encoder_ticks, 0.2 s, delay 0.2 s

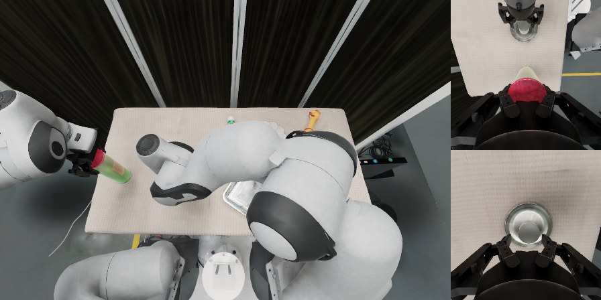R joints 27 30 28 -120 -25 145 119, 327 237 59, 2 2 -100, -100 2 -1, 72. L joints 13 -31 19 -154 12 124 68, 311 448 251, 0 0 -100, -100 0 0, 66. Camera 103 6 882, 40 2 -92, 5 -100 0
2360,2386,2369,685,1768,3701,3404,72,2195,1698,2266,299,2182,3458,2824,66

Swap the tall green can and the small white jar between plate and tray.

2218,2152,2445,589,1965,3590,3192,72,2194,1684,2260,288,2181,3456,2815,26
